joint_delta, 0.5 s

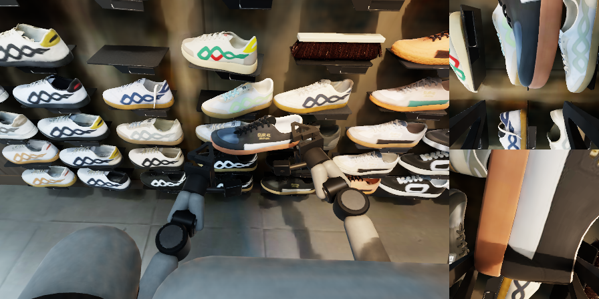R joints 25 17 -1 -126 -97 -15 -7, 552 -132 171, 95 30 -7, -1 28 96, 78. L joints 40 27 -9 -138 -86 2 0, 469 118 167, 98 -22 1, 1 0 -100, 73. Torso joints 436. Base. Camera 65 63 622, 68 2 -73, 3 -100 0

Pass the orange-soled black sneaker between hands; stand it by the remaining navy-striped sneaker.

R500500500500500500500478 L500500500500500500500501 B500525500
